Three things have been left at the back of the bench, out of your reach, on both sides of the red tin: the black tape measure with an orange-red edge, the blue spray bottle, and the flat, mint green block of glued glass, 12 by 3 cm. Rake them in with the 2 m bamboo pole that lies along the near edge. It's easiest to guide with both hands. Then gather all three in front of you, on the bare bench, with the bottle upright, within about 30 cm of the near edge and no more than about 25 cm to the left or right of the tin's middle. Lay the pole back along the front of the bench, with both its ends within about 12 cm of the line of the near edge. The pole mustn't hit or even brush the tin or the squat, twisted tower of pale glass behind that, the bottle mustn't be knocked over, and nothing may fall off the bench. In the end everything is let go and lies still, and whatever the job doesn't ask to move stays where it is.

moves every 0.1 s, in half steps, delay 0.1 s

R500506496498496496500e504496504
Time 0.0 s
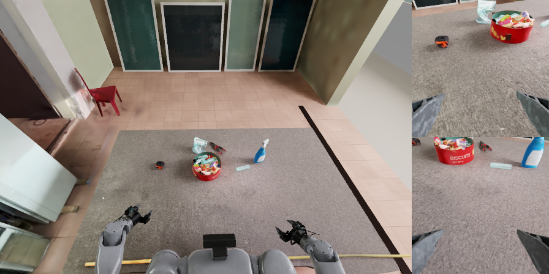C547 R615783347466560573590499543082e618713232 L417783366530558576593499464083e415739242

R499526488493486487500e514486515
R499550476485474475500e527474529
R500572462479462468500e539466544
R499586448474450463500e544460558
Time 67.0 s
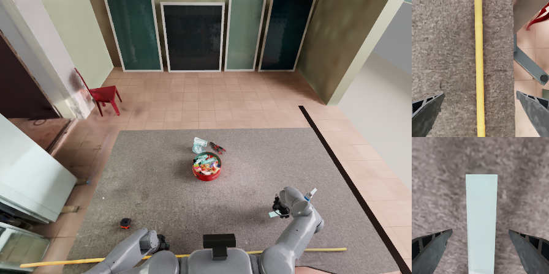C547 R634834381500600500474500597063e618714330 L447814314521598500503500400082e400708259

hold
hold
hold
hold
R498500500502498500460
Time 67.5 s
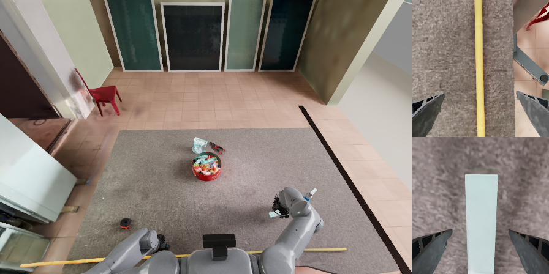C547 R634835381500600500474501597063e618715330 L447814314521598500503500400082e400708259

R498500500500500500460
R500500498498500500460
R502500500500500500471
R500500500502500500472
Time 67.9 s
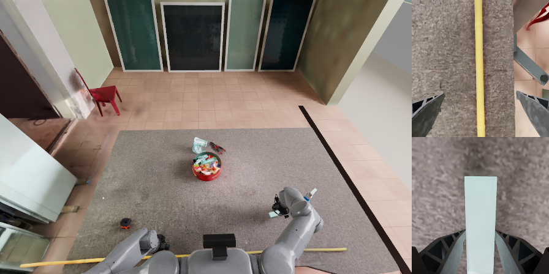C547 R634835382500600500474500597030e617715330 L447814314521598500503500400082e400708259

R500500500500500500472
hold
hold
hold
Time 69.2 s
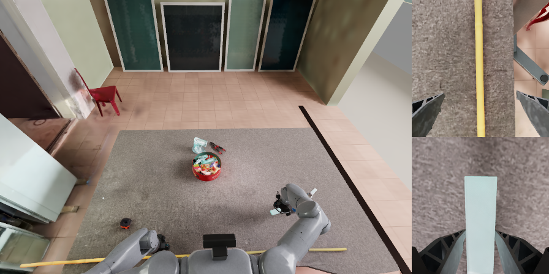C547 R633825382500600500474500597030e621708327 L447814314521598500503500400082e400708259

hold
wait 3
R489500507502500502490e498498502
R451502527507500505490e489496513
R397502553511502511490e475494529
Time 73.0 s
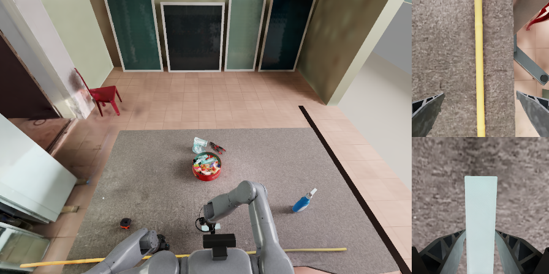C547 R515831355500600500484500599030e558701351 L447814314521598500503500400082e400708259

R502510502
R502508502
R502508502
R500510502
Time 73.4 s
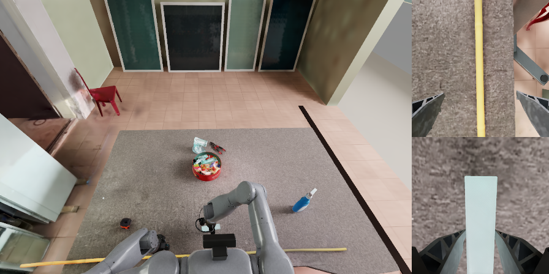C547 R515832355500600500484500599030e558703351 L447814314521598500503500400082e400708259

R500510502
R500510502
R502508502
R502506500
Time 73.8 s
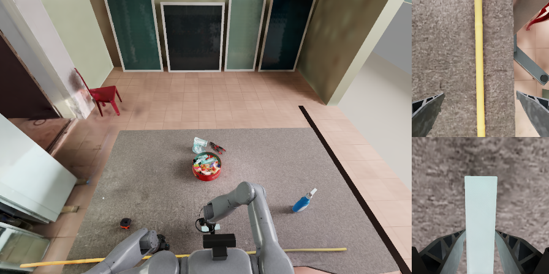C547 R515834355500600500484500599030e558704351 L447814314521598500503500400082e400708259

hold
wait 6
R500500502500500500540
R500500500500500500540
R500500500500500500540
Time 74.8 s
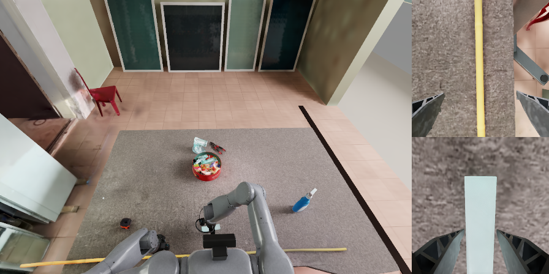C547 R515834355500600500484500599046e558704351 L447814314521598500503500400082e400708259

R500500498500500500527
R500500498500500500512
hold
hold
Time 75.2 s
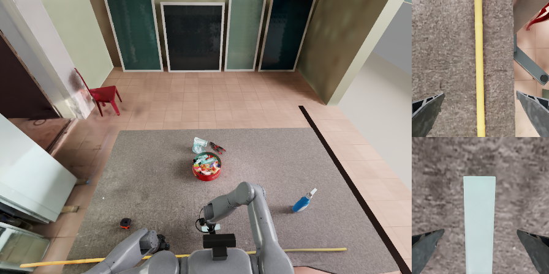C547 R515834355500600500484500599082e558704351 L447814314521598500503500400082e400708259

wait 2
R500490500
R500478500
R500458504
R498444504
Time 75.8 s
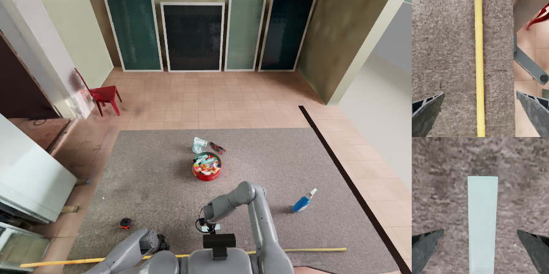C547 R515832355500600500484500599082e558702351 L447814314521598500503500400082e400708259

R499450506
R499464506
R500482504
R498492502
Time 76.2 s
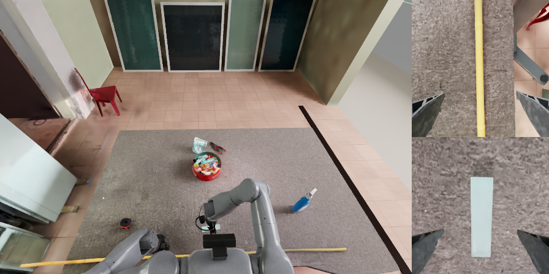C547 R515823355500600500484500599082e560695351 L447814314521598500503500400082e400708259

hold
hold
R501498506e502498500
R506496517504504502500e512498501
R514494537509506505500e526496501
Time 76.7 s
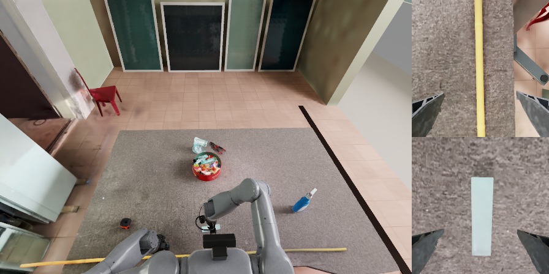C547 R516823355500600500484500599082e561695351 L447814314521598500503500400082e400708259

R523490550509510509500e540492500
R537488565513514511500e554490498
R548484577517516512500e566490495
R559478582518520514500e578490492
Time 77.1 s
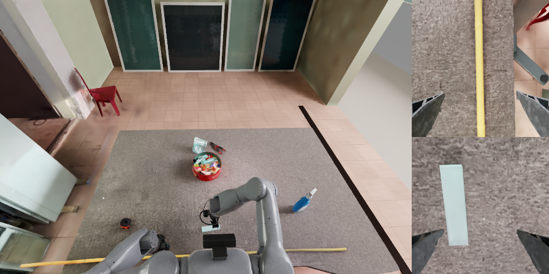C547 R520821366493599509492491599082e570693350 L447814314521598500503500400082e400708259

R572474589520524516500e589490485
R584470594524526518500e596492478
R594466593526528517500e601494469
R606460589528530519500e608498458
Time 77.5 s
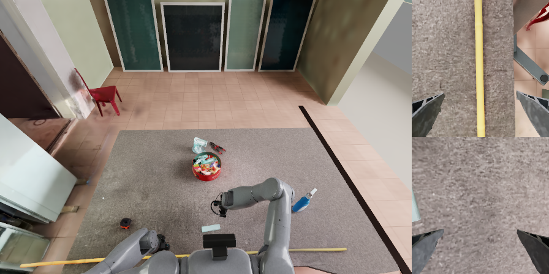C547 R534816385484595526509475596082e587692347 L447814314521598500503500400082e400708259

R617456582528532521500e611500448
R628454573528536521500e612506436
R635452562532538521500e609512424
R640452548533540523500e603518413
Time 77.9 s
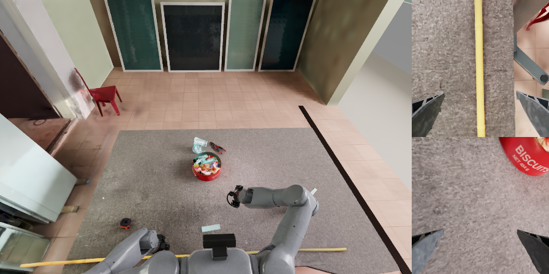C547 R557806401479584551534458584082e608692336 L447814314521598500503500400082e400708259

R644452531533542523500e598524403
R647452519533542523500e589530394
R645456501533542525500e578538385
R643458487535546525500e566546378
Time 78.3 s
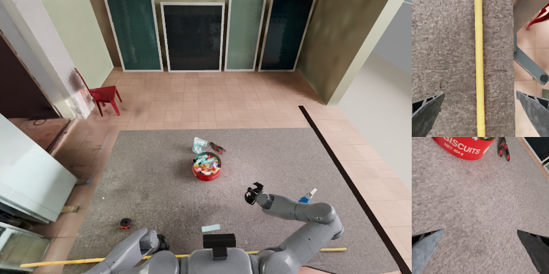C547 R588795408486562577565447554082e628699314 L447814314521598500503500400082e400708259

R638464471533546525500e553552376
R630468456533546525500e539556373
R623472445533546525500e525560375
R610480434531546525500e511564378
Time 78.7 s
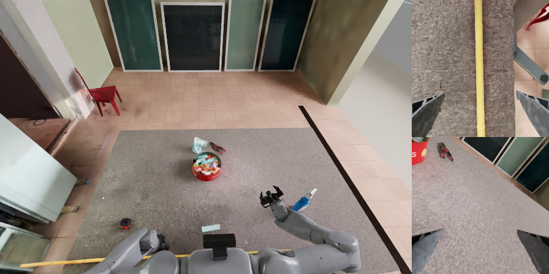C547 R611787403501541591584450521082e637708293 L447814314521598500503500400082e400708259

R606496419527546523500e498564382
R585488425531544525500e484568389
R576488424529544523500e475566398
R564502417525542524500e466564405
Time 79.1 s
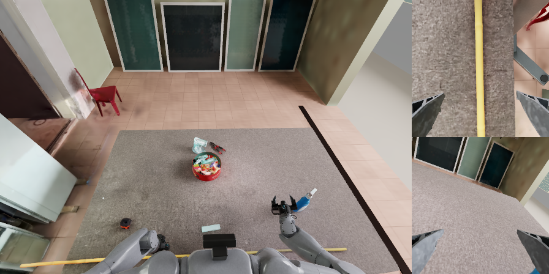C547 R631784388526523594592464484082e636720270 L447814314521598500503500400082e400708259

R552504418524540522500e459562416
R542510421522538520500e456556426
R532510426520534518500e453552437
R523512431518530518500e454544444
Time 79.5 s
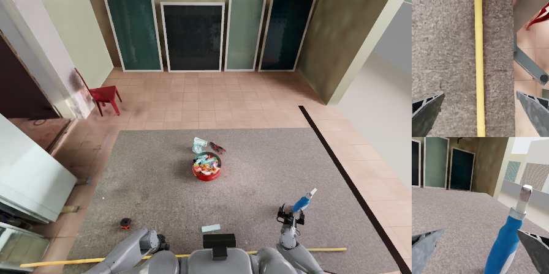C547 R642784371550512586586484452082e627733253 L447814314521598500503500400082e400708259

R518512440516526516500e457538454
R511512451513522513500e462532464
R508508459511518509500e467526473
R503508472507512507500e476518480
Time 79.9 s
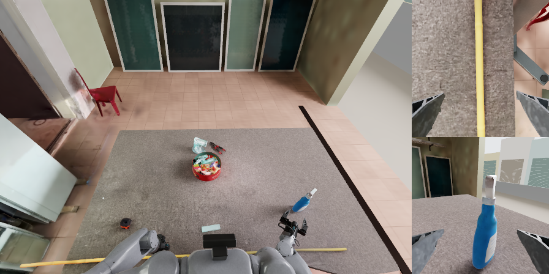C547 R645786361562509578579496438082e621739246 L447814314521598500503500400082e400708259

R500506484505508506500e485512490
R499502494e494506497
hold
hold
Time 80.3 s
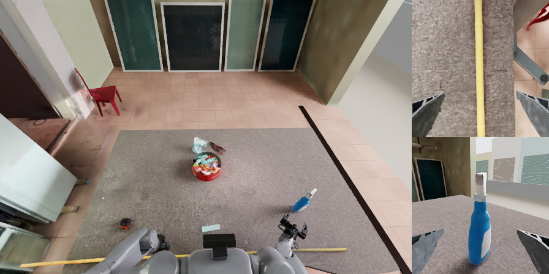C547 R645786358565509575576500435082e618742245 L447814314521598500503500400082e400708259

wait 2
R507504511e501506508
R530512541500498498500e505522528
R560520576e508538555
R585514600e510546575
R591500605e511540583
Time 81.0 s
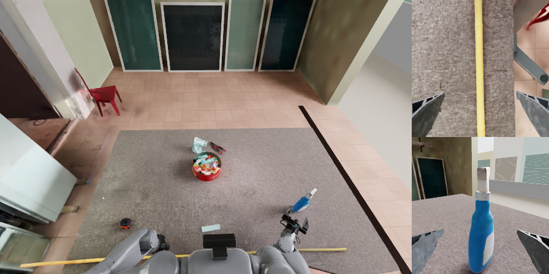C547 R655791371564510576577499436082e619747252 L447814314521598500503500400082e400708259

R584490590e510528575
R558486558502504500500e507516552
R529492525e503506524
R507498507
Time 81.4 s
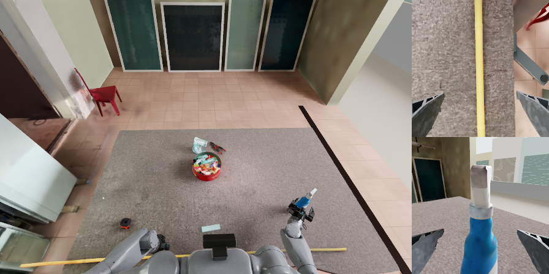C547 R667789384565508575576500434082e620752263 L447814314521598500503500400082e400708259

hold
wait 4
R509502507
R513502513
R516500518
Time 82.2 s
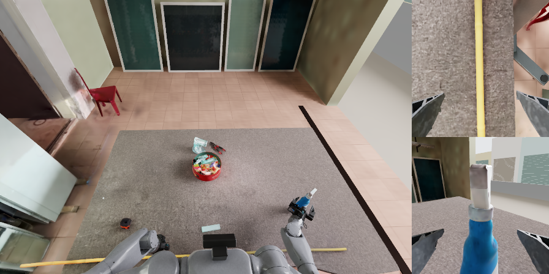C547 R668790385565509575575500434082e620752265 L447814314521598500503500400082e400708259

R516500520
R516500518
R514500517
R512500515
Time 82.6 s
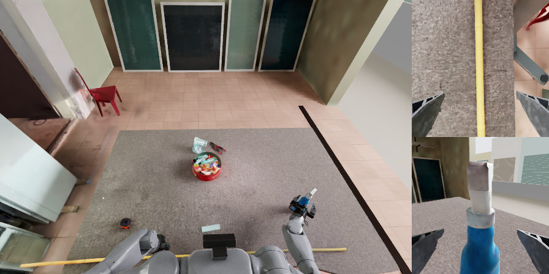C547 R671790388565509575575500434082e621753268 L447814314521598500503500400082e400708259

R507500509
R507500507
R509500509
R509500511
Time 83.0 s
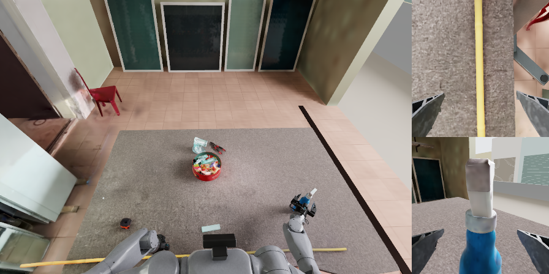C547 R673790390565509575575500434082e621753270 L447814314521598500503500400082e400708259

R509500511
R507500509
R507500507
R507500507
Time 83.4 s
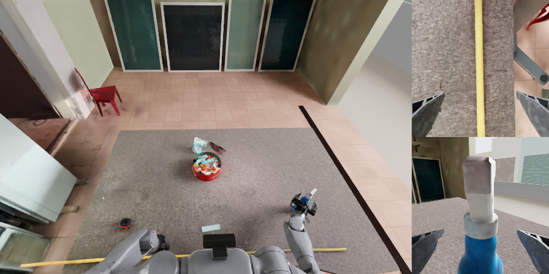C547 R674790392565509575575500434082e620754272 L447814314521598500503500400082e400708259

R507500507
R507500507
R505500506
R504500504
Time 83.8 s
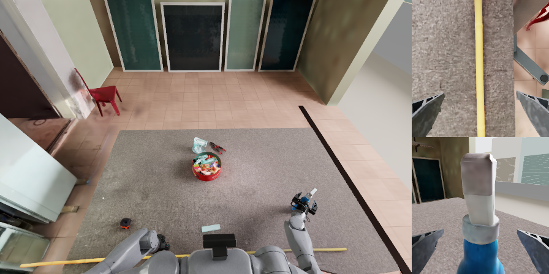C547 R675790393565509575575500434082e620754274 L447814314521598500503500400082e400708259

R505500506
R505500508
R505500508
R505500506
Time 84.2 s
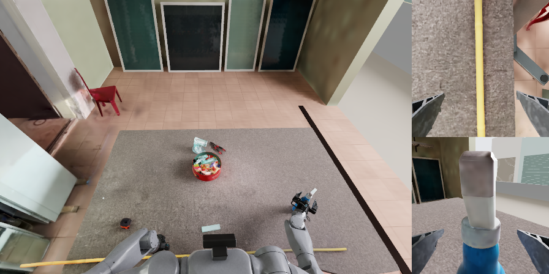C547 R676790394565509575575500434082e620755275 L447814314521598500503500400082e400708259

R507502505
R505502506
hold
hold
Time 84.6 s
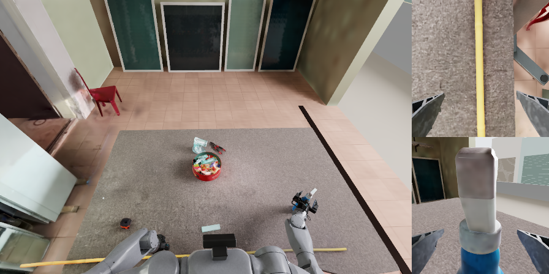C547 R677791395565509575575500434082e620755276 L447814314521598500503500400082e400708259

hold
hold
R500500500500500500460
R500500500500500500460
R500500500500500500460
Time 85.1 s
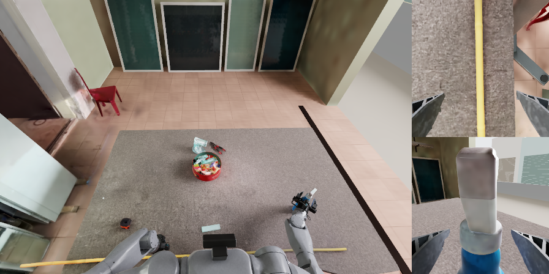C547 R677791395565509575575500434059e620755276 L447814314521598500503500400082e400708259

R500500500500500500460
R500500500500500500464
R500500500500500500470
R500500500500500500470
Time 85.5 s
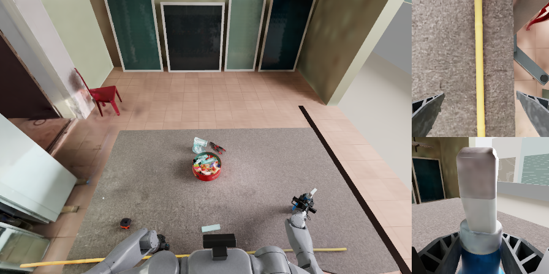C547 R677791395565509575575500434031e620755276 L447814314521598500503500400082e400708259

R500500500500500500470
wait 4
R500486500
R500474500
R500438500
R500406504
